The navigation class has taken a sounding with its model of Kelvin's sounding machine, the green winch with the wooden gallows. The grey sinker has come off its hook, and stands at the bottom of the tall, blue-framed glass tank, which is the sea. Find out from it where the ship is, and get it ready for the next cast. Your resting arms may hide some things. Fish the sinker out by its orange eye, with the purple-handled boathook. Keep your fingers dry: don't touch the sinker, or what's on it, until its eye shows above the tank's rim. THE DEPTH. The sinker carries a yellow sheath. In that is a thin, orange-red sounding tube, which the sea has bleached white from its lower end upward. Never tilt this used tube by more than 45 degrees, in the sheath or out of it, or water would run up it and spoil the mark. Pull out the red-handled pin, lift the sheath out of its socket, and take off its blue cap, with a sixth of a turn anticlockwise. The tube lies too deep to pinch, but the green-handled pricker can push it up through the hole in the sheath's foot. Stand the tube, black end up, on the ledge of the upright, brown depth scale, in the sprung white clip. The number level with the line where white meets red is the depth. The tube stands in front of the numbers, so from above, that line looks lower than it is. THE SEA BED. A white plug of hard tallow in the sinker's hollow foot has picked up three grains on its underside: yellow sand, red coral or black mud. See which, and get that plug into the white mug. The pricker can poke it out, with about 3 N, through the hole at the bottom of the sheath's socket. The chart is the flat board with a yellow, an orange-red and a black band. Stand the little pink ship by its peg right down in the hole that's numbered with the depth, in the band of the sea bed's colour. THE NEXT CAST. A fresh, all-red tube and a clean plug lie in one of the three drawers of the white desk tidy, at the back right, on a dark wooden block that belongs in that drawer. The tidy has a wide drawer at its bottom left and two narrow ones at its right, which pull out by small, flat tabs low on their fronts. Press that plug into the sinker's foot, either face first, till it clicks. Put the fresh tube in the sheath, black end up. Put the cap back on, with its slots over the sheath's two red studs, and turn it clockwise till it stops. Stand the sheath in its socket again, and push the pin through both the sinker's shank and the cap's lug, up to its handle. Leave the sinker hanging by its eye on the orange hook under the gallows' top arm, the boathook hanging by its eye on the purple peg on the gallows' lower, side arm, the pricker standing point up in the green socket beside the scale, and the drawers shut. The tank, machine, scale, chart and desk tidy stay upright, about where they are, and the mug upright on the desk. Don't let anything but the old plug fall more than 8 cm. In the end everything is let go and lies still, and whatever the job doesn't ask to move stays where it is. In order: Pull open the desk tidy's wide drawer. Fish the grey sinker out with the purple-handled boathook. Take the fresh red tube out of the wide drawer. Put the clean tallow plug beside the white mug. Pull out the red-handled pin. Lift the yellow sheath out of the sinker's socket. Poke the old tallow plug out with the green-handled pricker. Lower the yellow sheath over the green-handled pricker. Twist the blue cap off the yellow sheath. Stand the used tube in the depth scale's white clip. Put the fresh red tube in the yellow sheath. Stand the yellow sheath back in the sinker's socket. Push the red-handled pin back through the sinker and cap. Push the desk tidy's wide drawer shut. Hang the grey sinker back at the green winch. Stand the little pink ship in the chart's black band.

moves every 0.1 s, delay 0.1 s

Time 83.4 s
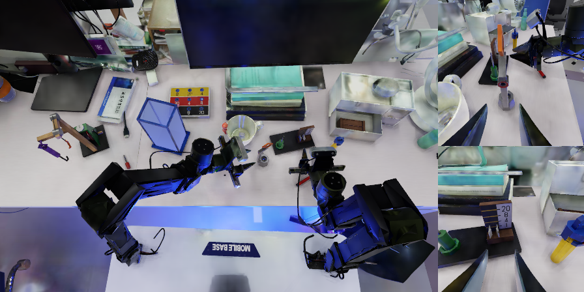C567 R570707334508529595600499492033 L518696323590534527529499404039

R539501493498537500500 L501496501
R533500494499532500500 L501497501
R528500494499528501500 L500498500
R518499497500519502500
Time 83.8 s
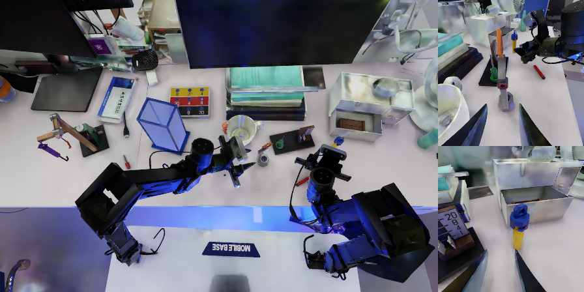C567 R581707333542530586590498457033 L518695323590533527529499404039

R511499498501513502500
R505500499500506501500
R502500499
hold
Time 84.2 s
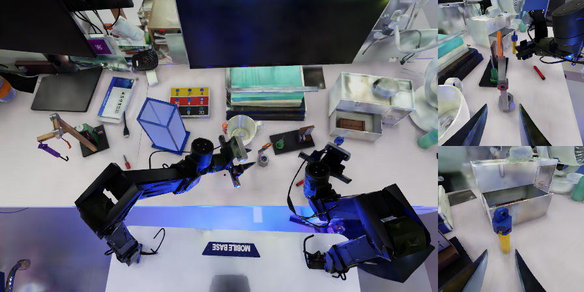C567 R584706332553531579583500445033 L518695323590533527529500404039

hold
hold
hold
hold
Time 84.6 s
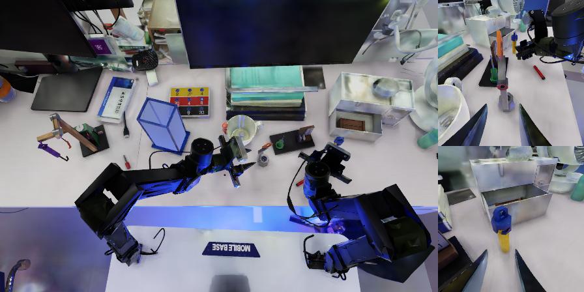C567 R585706332553530579583500444033 L518695323590533527529500404039

hold
hold
R504502506
R506503511
R505502510501499500500
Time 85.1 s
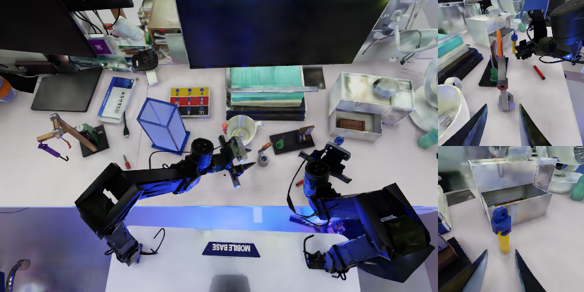C567 R586707334554531578582500443033 L518695323590533527529500404039

R503502509
R503502509
R503502509
R502502507
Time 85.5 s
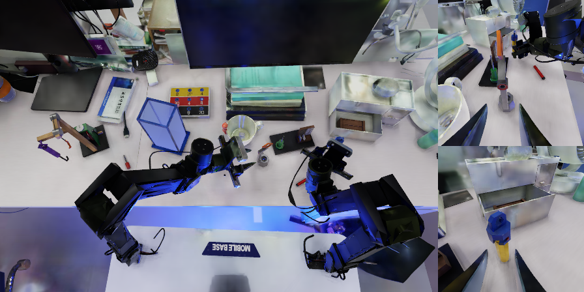C567 R588708337554530579582500443033 L518695323590533527529500404039

R503503506
R503503507
R503502507
R502501505
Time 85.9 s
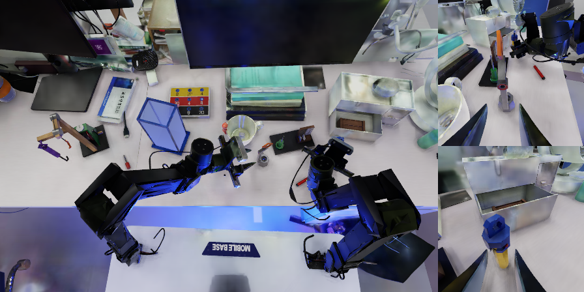C567 R589709338554530579582500443033 L518695323590533527529500404039

R501501503499499500466
R499501502499499500466
R499501501499499500480
R499501500499499500483
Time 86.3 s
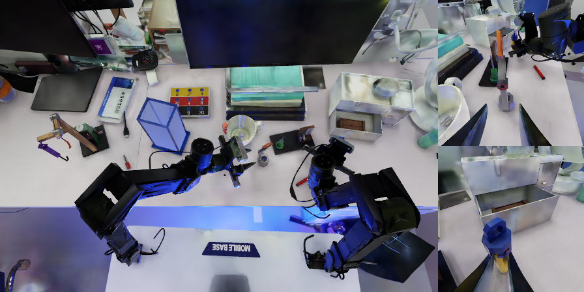C567 R589709339554530579582500443017 L518695323590533527529500404039

R499501500499499500483
R499501500500499500483
hold
hold
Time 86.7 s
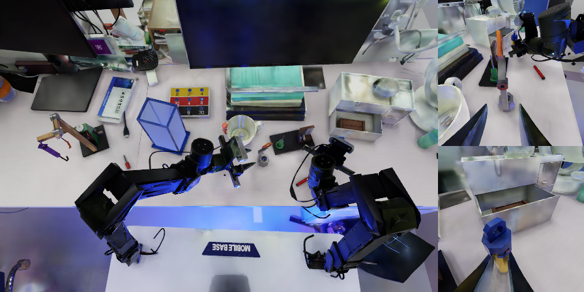C567 R589709339554530579583500444017 L518695323590533527529500404039

hold
hold
R497494499498498500490 L489501501499501501500
R494487498496496500490 L477502501
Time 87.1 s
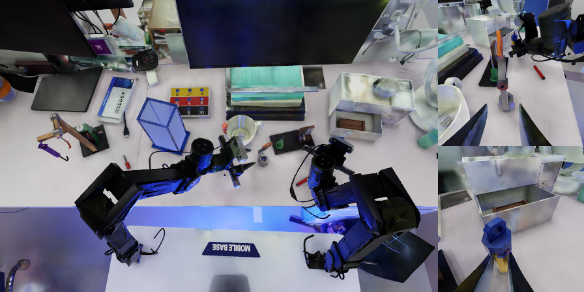C567 R589708339552531579583500445017 L517694323591533527528500404039

R480481492493484499490 L457496500497502501500
R468480486489473498490 L446489497495503502500
R455479480488466498490 L449468488496508502500
R450480477489463498490 L457455477495513502500
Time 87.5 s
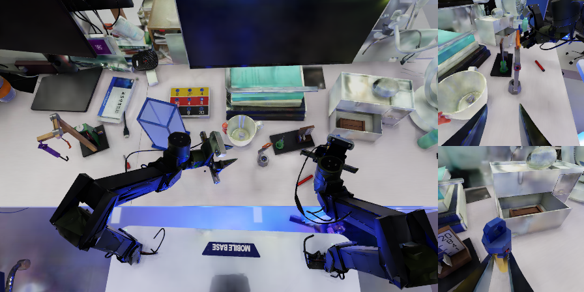C567 R581700336533537587594497465017 L501689324591534525528498404039

R447482474490462498490 L472447466497516502500
R447482474492462498490 L481447461498515503500
R445480474494462499490 L497462454499515502500
R444478474496462500490 L508475451500514501500
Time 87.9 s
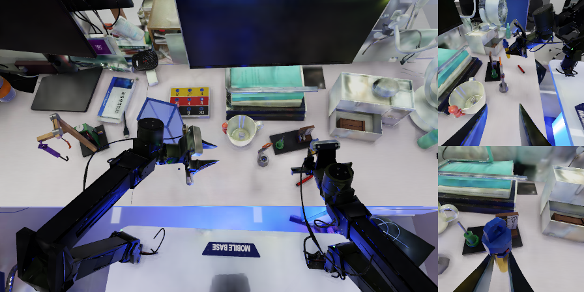C567 R559691327485546587598495519017 L490665312594534509509501400039

R444478474498462500490 L512491460498510501500
R444478474499462501490 L510495472498507501500
R444477473500462502490 L505501487498503501500
R445477473501461503490 L502504495497500502500
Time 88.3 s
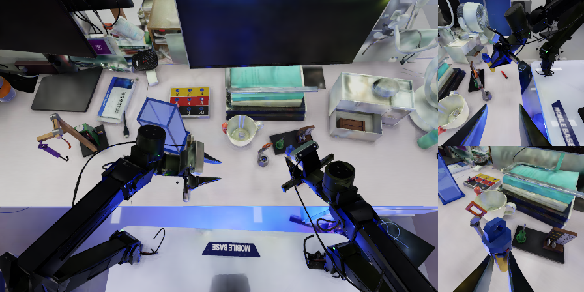C567 R537683318445548569578498563017 L494661300594534498497502400039

R446479473502462504490 L500504500497499502500
R445480472503462505490 L500504500
R444481472504462507490 L500503500
R444482472504463509490 L500503500
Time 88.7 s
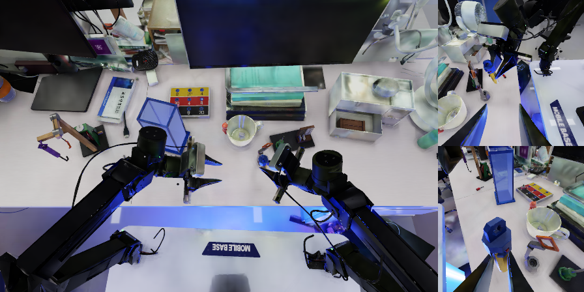C567 R516678309417544535539501592017 L494662300594534498498501400039

R452485476505468510490 L500502500
R459487480505472511490
R472493487503481509490
R481496491502487507490
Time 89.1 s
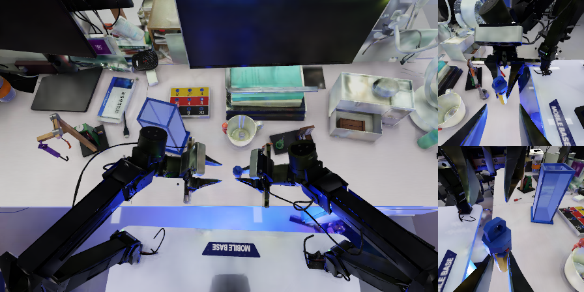C567 R502676302406535507508501600017 L494663300594535498498500400039

R490495496502494504490
R495494498502497502490
R498493499
R499494499
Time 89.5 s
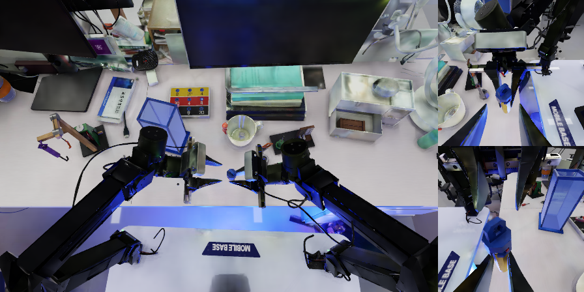C567 R498676301405531501501501600017 L494662300594535498498500400039

R499495499
R499495499
R499496499
R499498499
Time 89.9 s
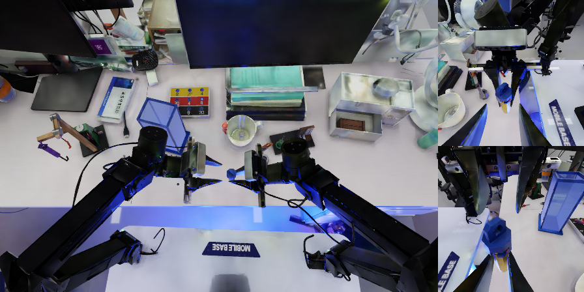C567 R498675301405531500500500600017 L494662300594535498498500400039

hold
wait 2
L506502501501499499500
L511503502502498499500
L513504503502498499500
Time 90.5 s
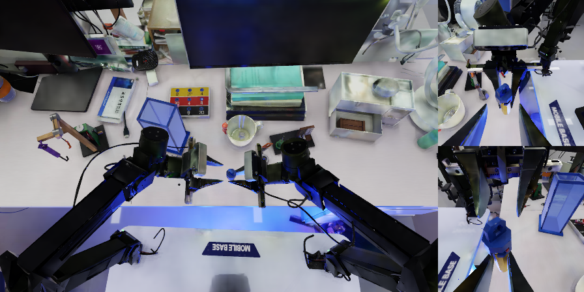C567 R498675301405531500500500600017 L496663300594535499499500400039

L511504503
L509504502500498499500
L506502501
L505502501
